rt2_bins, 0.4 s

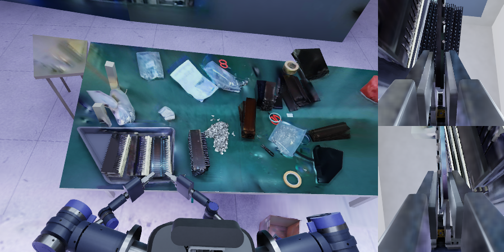R 400 162 102, 57 82 -9, -13 -2 -99, 8. L 393 246 104, 72 -68 -9, 13 0 99, 9. Camera -99 46 1339, 56 1 -83, 4 -100 2

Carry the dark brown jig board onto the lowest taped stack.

0 129 128 124 128 128 128 249 128 129 124 128 128 128 248
